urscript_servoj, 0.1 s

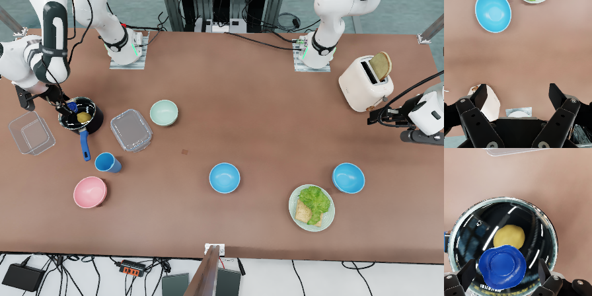R joints 90 26 -107 -150 37 135 14, 386 -664 138, -3 1 -100, -87 -49 2, 81. L joints 6 9 -4 -88 -3 88 5, 565 525 399, -17 -6 -98, -5 -100 7, 89. Camera 868 35 1036, -32 -1 -95, -2 100 0
servoj([1.5646, 0.4498, -1.8600, -2.6188, 0.6494, 2.3545, 0.2375]) # right
rq_move(23) # right
servoj([0.0982, 0.1640, -0.0614, -1.5444, -0.0561, 1.5362, 0.0900]) # left
rq_move(0) # left

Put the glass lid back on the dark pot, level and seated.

servoj([1.6877, 0.5659, -2.0325, -2.5789, 0.6460, 2.1912, 0.2214]) # right
rq_move(26) # right
